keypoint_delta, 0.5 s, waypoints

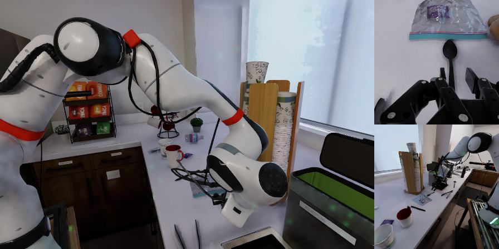R 118 455 579, -15 68 72, 98 0 20, 37. Camera 512, -1 27 96, 100 4 0

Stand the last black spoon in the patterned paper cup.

R500529512505500501497500499
